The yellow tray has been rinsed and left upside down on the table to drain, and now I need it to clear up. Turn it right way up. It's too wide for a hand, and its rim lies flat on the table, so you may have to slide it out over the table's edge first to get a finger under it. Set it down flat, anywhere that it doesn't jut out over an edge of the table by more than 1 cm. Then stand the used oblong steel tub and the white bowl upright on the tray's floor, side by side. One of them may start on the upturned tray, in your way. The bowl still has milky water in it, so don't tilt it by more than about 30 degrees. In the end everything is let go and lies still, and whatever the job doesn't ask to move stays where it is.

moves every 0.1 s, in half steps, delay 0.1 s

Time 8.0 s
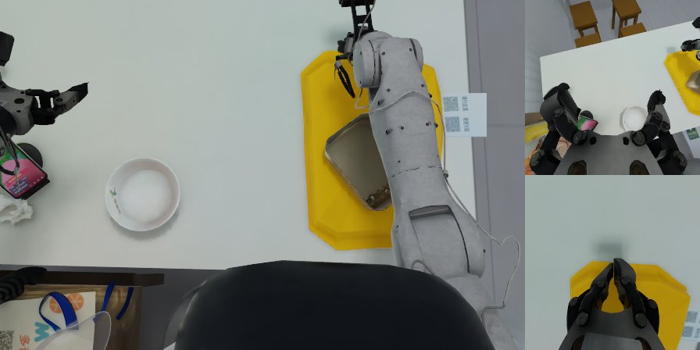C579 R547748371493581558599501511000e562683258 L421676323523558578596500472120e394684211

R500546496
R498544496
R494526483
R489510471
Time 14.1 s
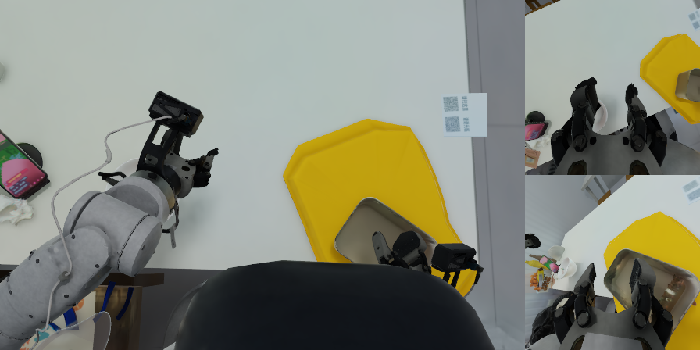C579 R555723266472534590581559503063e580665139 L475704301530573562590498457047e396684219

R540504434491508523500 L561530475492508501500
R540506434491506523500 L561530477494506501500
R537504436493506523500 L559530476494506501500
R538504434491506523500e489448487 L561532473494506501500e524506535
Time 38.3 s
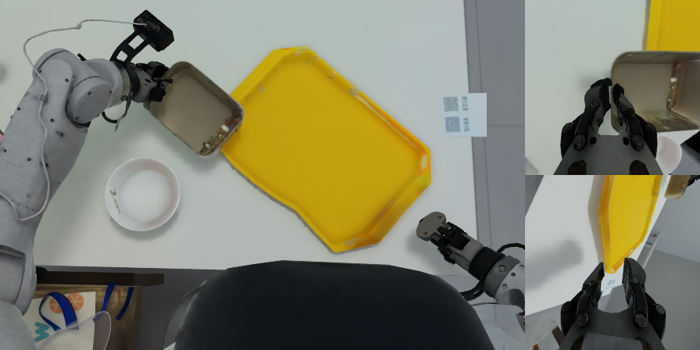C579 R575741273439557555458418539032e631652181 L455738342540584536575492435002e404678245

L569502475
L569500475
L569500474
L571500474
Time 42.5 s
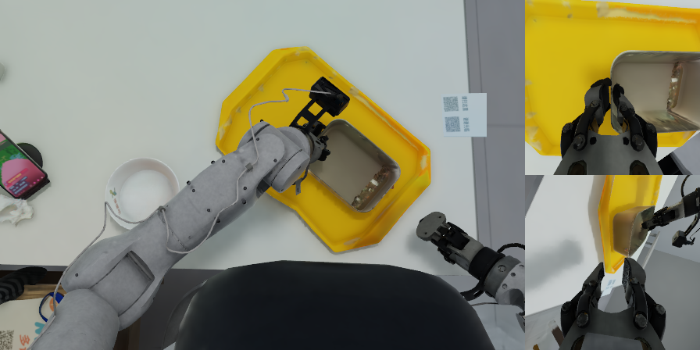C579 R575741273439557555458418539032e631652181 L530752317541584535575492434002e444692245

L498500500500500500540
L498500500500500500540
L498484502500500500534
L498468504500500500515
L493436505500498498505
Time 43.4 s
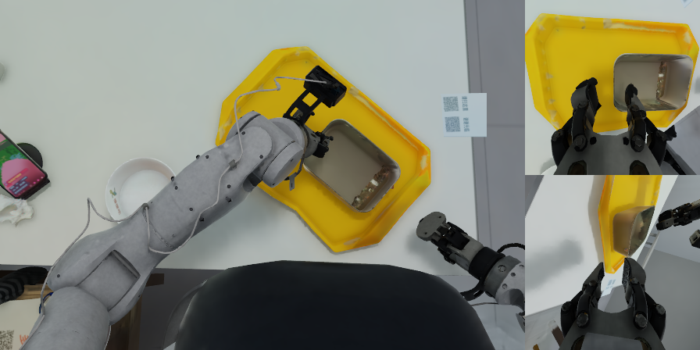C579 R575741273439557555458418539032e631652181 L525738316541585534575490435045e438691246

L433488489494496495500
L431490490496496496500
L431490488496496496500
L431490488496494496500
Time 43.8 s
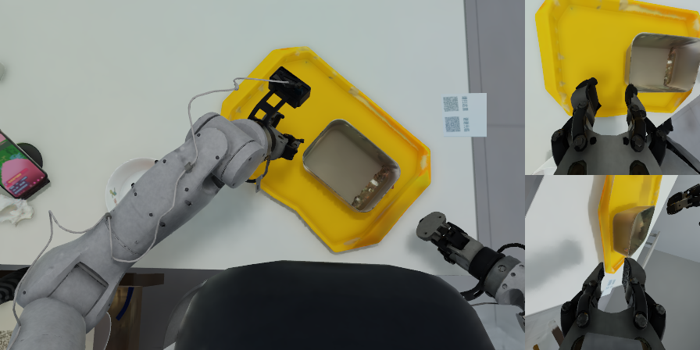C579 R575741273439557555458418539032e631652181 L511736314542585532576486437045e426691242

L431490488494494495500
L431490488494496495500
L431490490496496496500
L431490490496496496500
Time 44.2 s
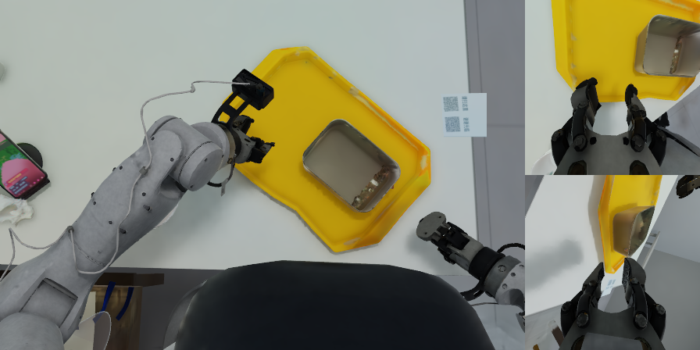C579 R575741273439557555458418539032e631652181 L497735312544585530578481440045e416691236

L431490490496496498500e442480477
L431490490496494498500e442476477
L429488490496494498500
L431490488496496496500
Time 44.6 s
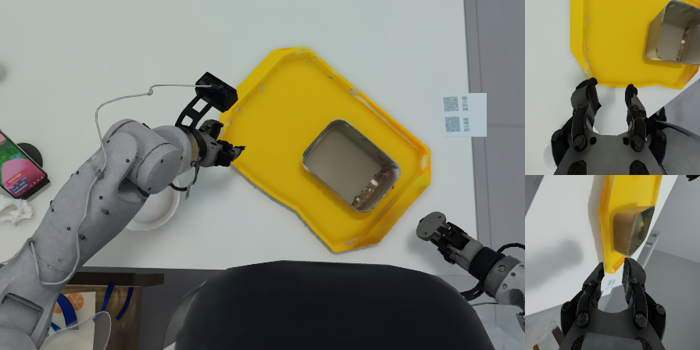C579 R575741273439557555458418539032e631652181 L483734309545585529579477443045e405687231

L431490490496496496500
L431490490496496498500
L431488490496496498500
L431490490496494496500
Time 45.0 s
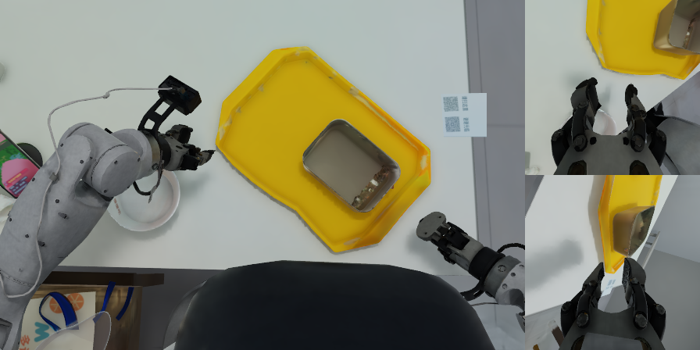C579 R575741273439557555458418539032e631652181 L469732306547584527580473446045e396683224

L429492490496494496500
L429496488496496498500
L429498488496496498500
L429502488494494497500
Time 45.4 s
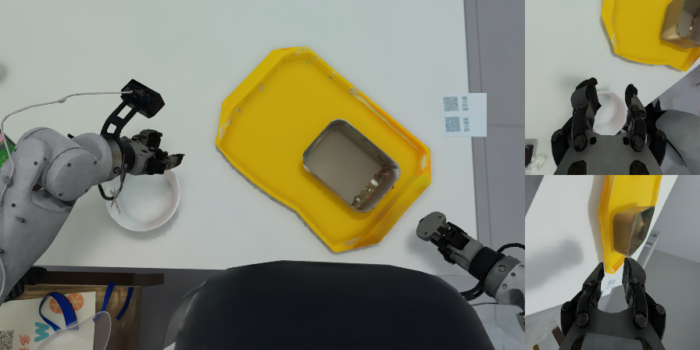C579 R575741273439557555458418539032e631652181 L455731304549583526580469449045e389677218

L427506488494494497500
L429510486496494498500
L429516484496494498500
L459510489
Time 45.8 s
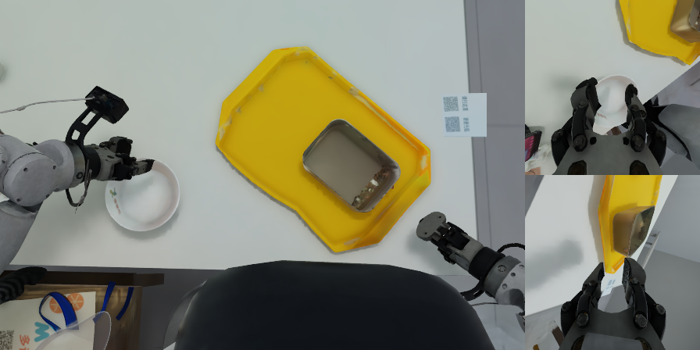C579 R575741273439557555458418539032e631652181 L442733301550583524581465453045e384672213

L463510492496496500500
L463510492496498498500
L457512491496496498500
L474506495
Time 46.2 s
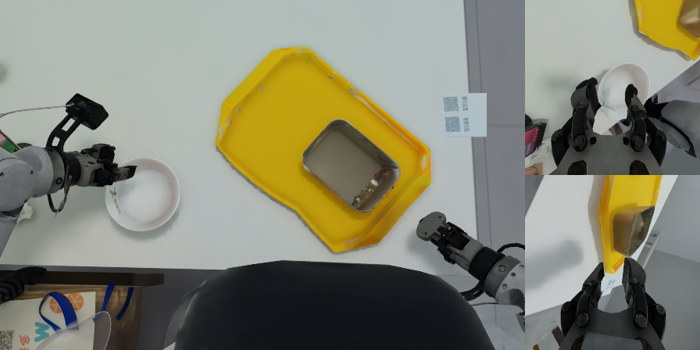C579 R575741273439557555458418539032e631652181 L434735299551583523581463455045e382669210

L478504498
L480504498
L478504496498498500500
L482504496
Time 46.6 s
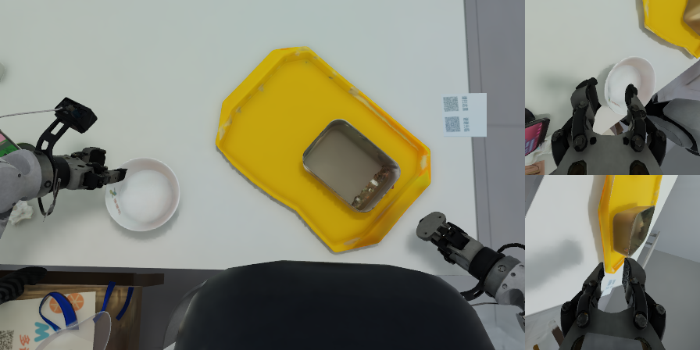C579 R575741273439557555458418539032e631652181 L429737297551583523581462456045e381668208

L486502498
L488502499500498498500
L488500499
L486502498
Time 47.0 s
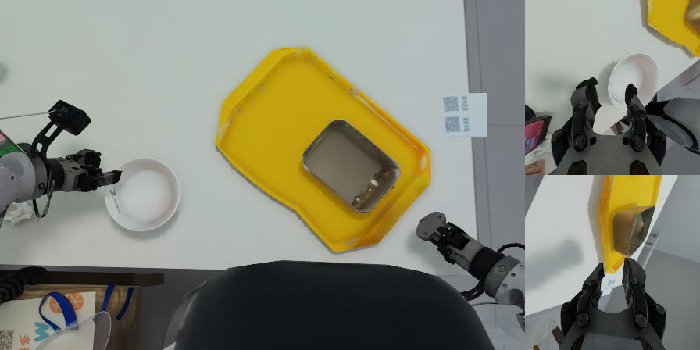C579 R575741273439557555458418539032e631652181 L427738297552583523581461457045e380667207

L488500499
L494498501
L498498502
hold
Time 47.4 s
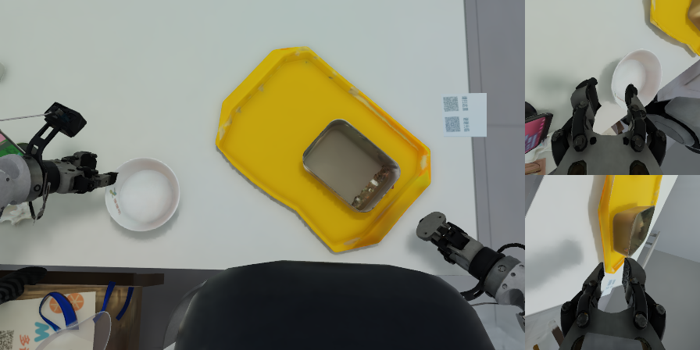C579 R575741273439557555458418539032e631652181 L425738296552583523582461457045e380666207

L500496502
L500496502
L500496502
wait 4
L506516499
L511530495
L513534493
L509528495
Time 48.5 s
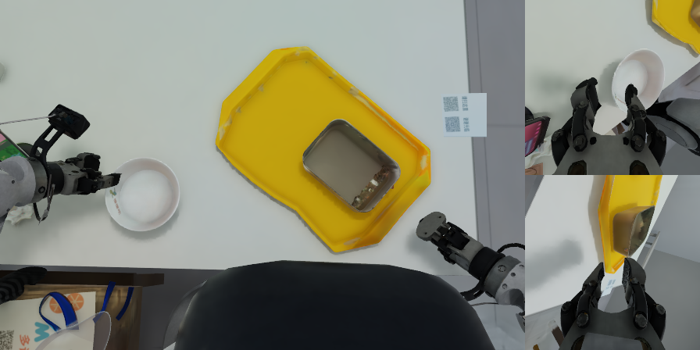C579 R575741273439557555458418539032e631652181 L426741296552583523582461457045e381668207

L506522497
L506518499
L504516498
L504514498
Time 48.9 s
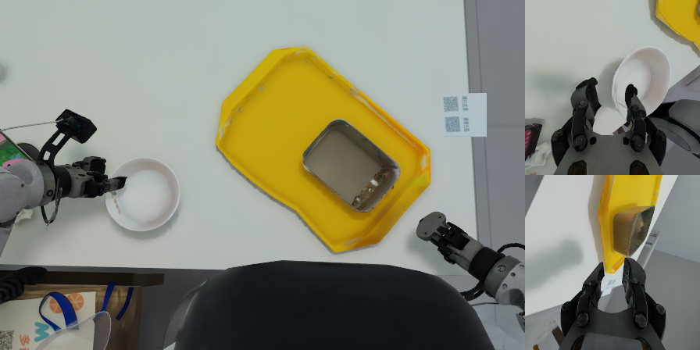C579 R575741273439557555458418539032e631652181 L428745295552582523582461457045e382670207

L504514498
L504514498
L504512498
L502508498
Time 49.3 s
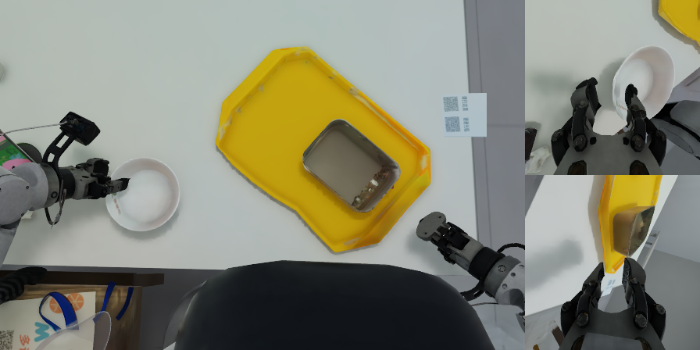C579 R575741273439557555458418539032e631652181 L428748295552582523582461457045e383671207

hold
hold
hold
L500502500498500500460
L500502500498500500460
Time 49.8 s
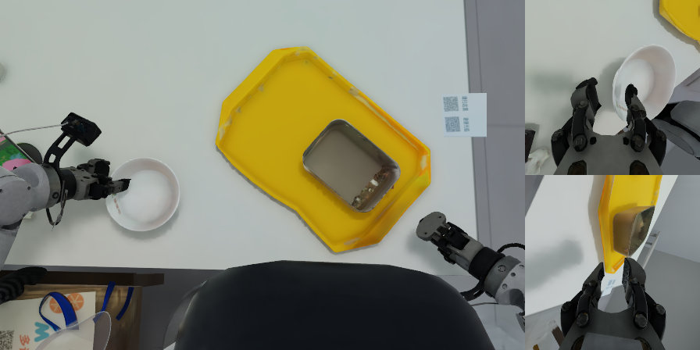C579 R575741273439557555458418539032e631652181 L429748295552582523582461458039e383672207

L500500500500500500468
L500500500500500500487
hold
hold
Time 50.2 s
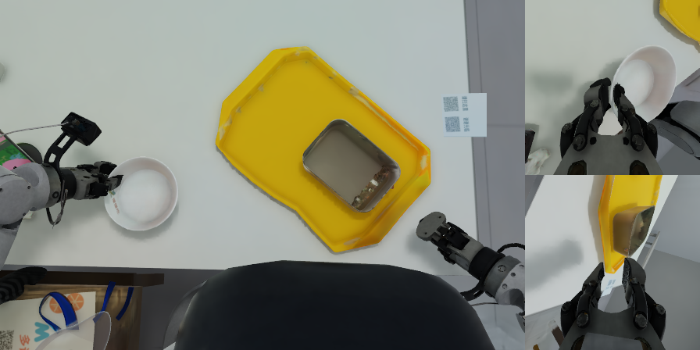C579 R575741273439557555458418539032e631652181 L429749295552582523582460458004e383672207

hold
L502480500
L502460500
L517430514
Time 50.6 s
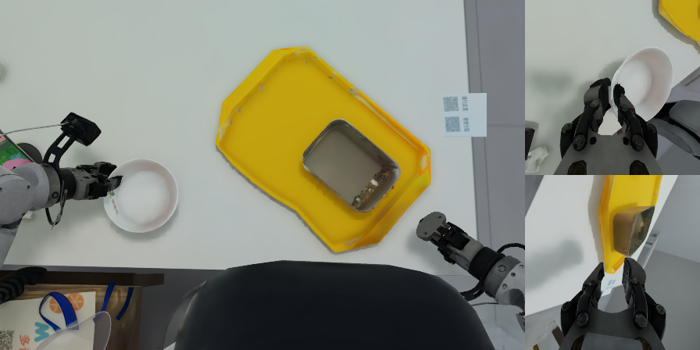C579 R575741273439557555458418539032e631652181 L429747294552583522582460458004e383671207

L530410523
L524436521
L507474511
L500496502
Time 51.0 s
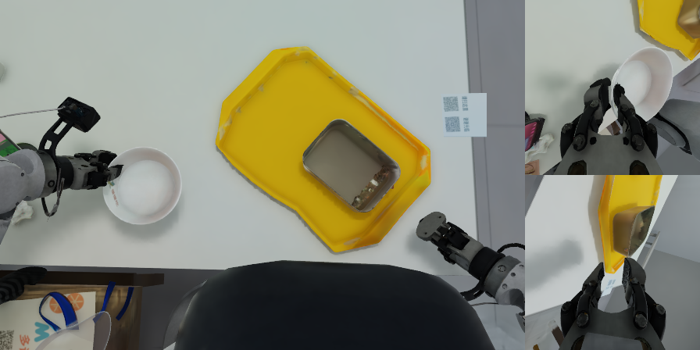C579 R575741273439557555458418539032e631652181 L432735297552583522582461458004e381668208

L502496502
L502496502
L502496502
L502496502
L502496502
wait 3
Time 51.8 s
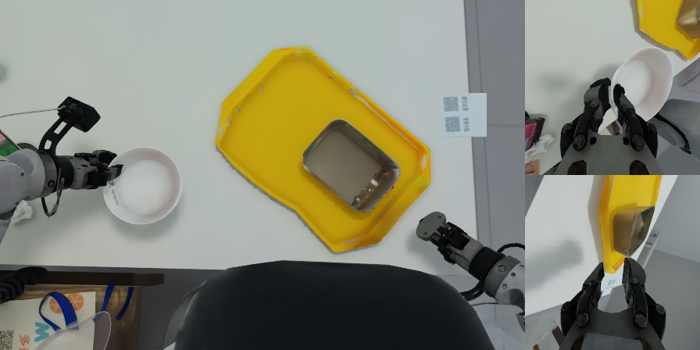C579 R575741273439557555458418539032e631652181 L432734297552583523582461458004e381668209

hold
L523500515
L545500529
L558500537
L556500538
L556500538
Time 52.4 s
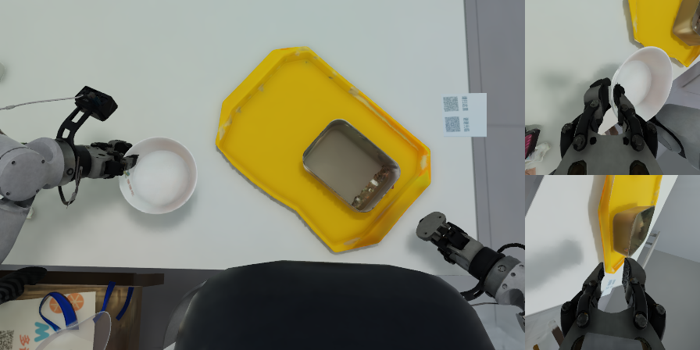C579 R575741273439557555458418539032e631652181 L441734303551583523582461458004e385673214

L558502539
L558502537
L558500537
L556502536
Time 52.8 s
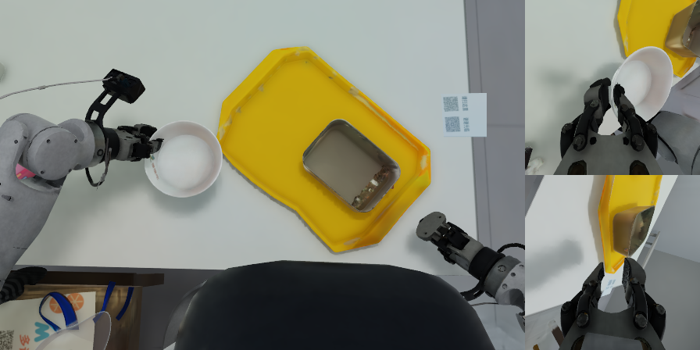C579 R575741273439557555458418539032e631652181 L452734310551583523582461458004e392679223

L556502536
L558502537
L558502537
L558502537e535502548
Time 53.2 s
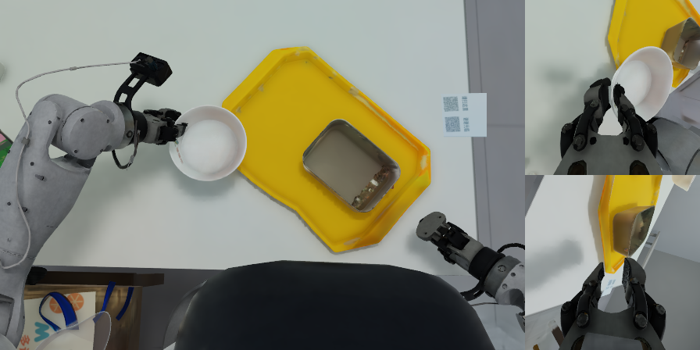C579 R575741273439557555458418539032e631652181 L463734318552583523582461458004e400683232

L556502536e535498548
L556500538
L558500539
L558502537
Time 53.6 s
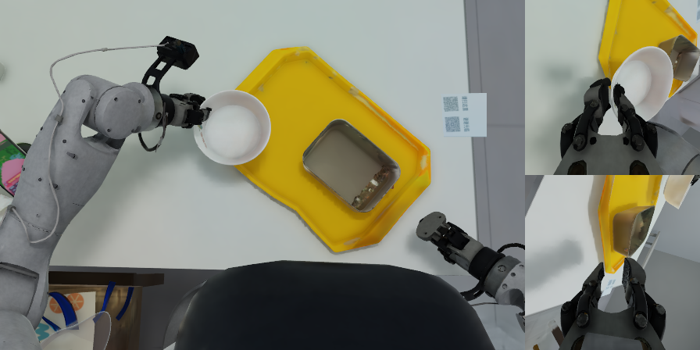C579 R575741273439557555458418539032e631652181 L475734325552583523582461458004e407683241

L558502537
L556502536
L556500536
L556504536
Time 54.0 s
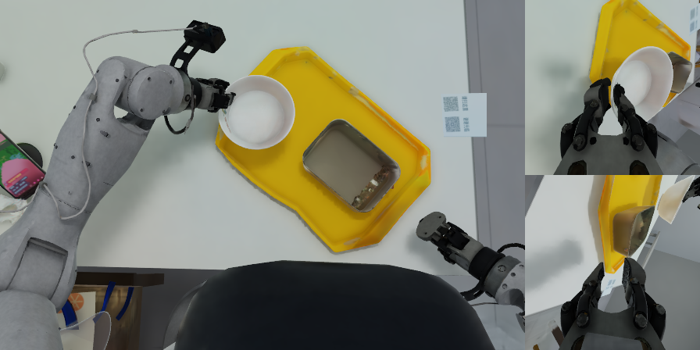C579 R575741273439557555458418539032e631652181 L486734333552583523582460458004e417683249

L558508537
L534506522
L521522512
L517536512
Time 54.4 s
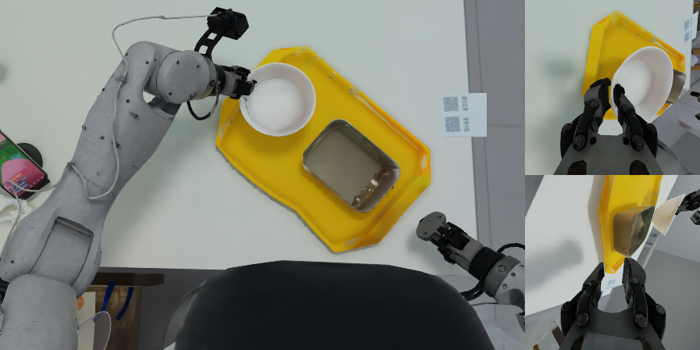C579 R575741273439557555458418539032e631652181 L495735339552582523582460458004e426681255

L519538506
L512530503
L504528500
L502524498
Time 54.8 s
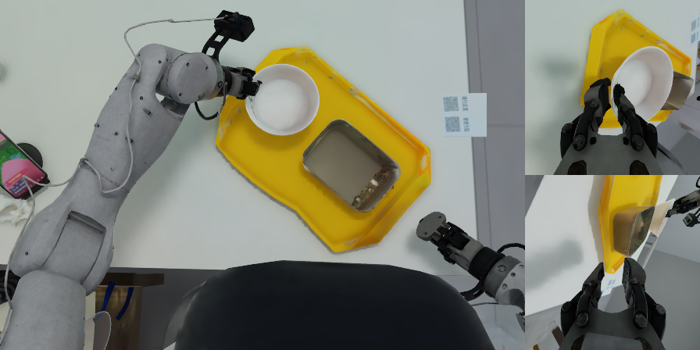C579 R575741273439557555458418539032e631652181 L497742340552582523582460458004e430681256

L502520498
L502518496
L502518496
L502518496
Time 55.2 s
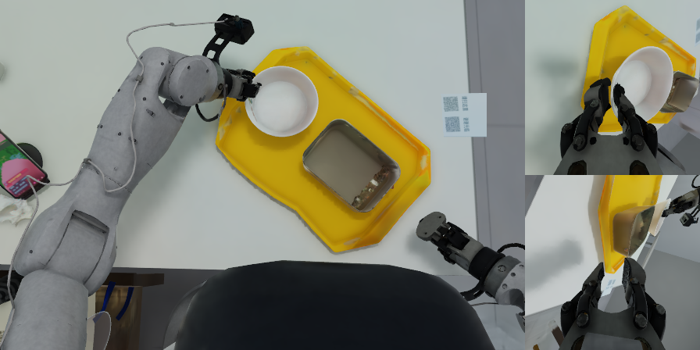C579 R575741273439557555458418539032e631652181 L497745341552582523582460458004e431681256

L502516496
L502514496
L502510496
L502508496
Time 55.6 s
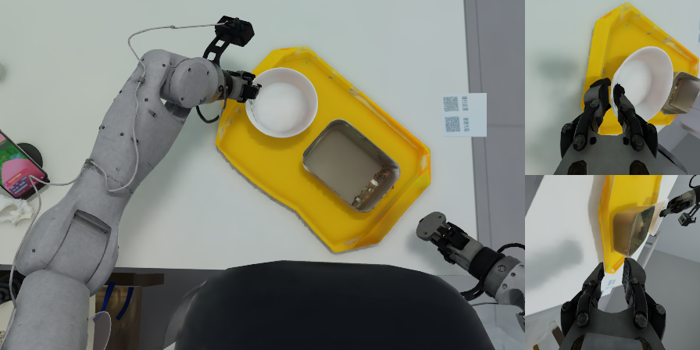C579 R575741273439557555458418539032e631652181 L497747341552582523582460458004e431681256

L502506496
L502506496
L500506496
L500506496
L500506496
L500506496
L500504498
L500504498
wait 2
L498502498500500500533
L498502498500500500533
L496486502500500500524
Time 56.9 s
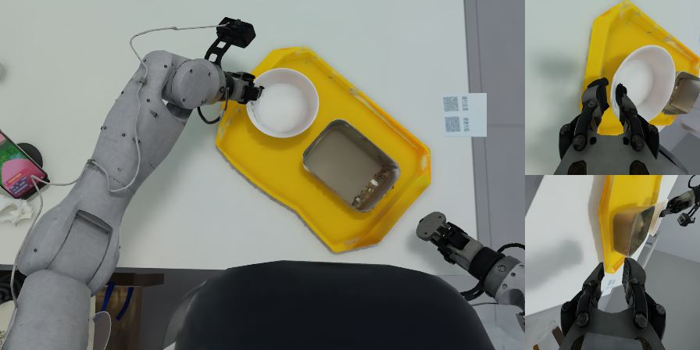C579 R575741273439557555458418539032e631652181 L498748340552582523582460458021e431681256

L491470507500500500506
L482438514
L474414517
L471396507
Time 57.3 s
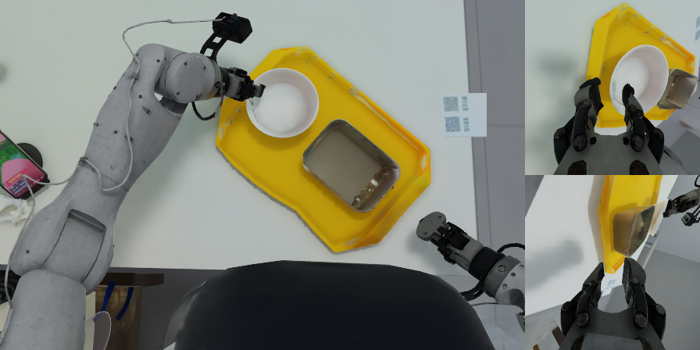C579 R575741273439557555458418539032e631652181 L495741340551583521582460458035e429680257

L469390491
L483430492
L496476500
hold
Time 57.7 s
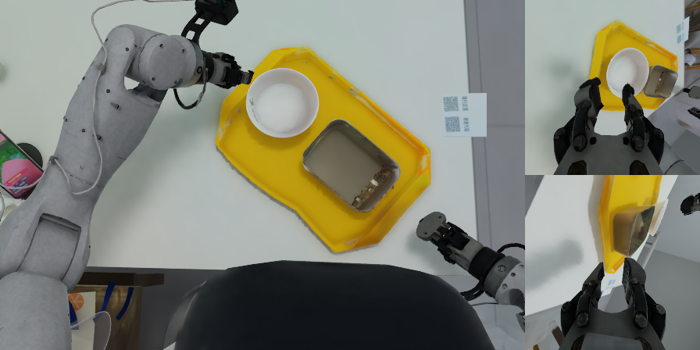C579 R575741273439557555458418539032e631652181 L491725340552583522582461458035e422678256

hold
hold
hold
hold
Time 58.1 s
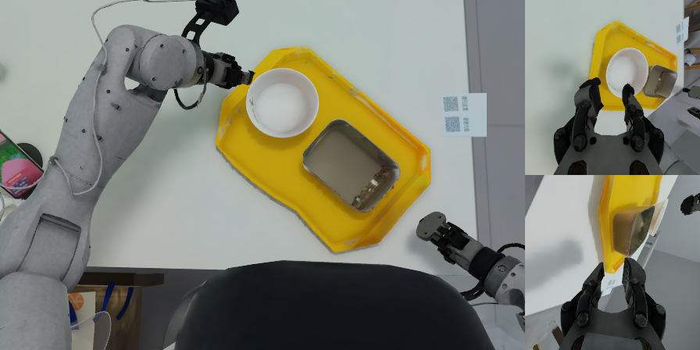C579 R575741273439557555458418539032e631652181 L491725340552583522581461458035e422678256

hold
hold
hold
hold
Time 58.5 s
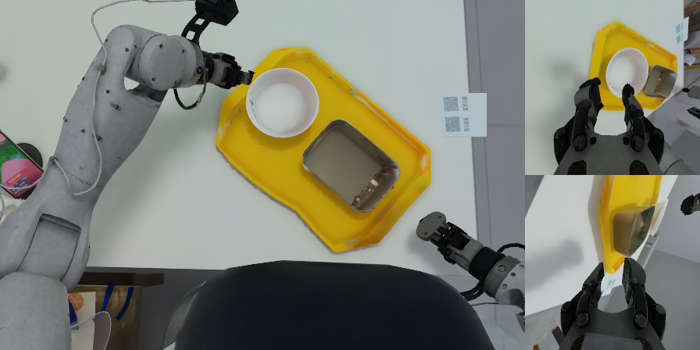C579 R575741273439557555458418539032e631652181 L491725340552583522582460458035e422678256

hold
hold
hold
hold
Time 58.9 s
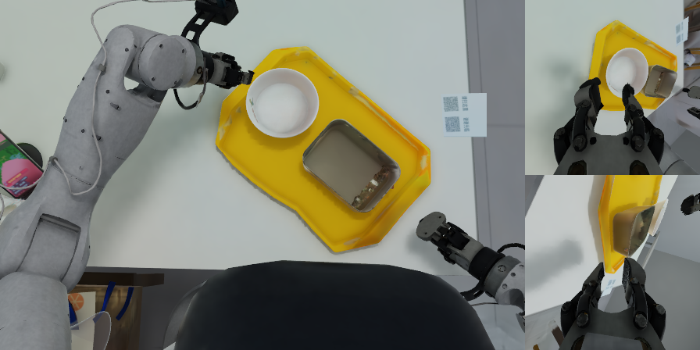C579 R575741273439557555458418539032e631652181 L491725340552583522582460458035e422678256

done
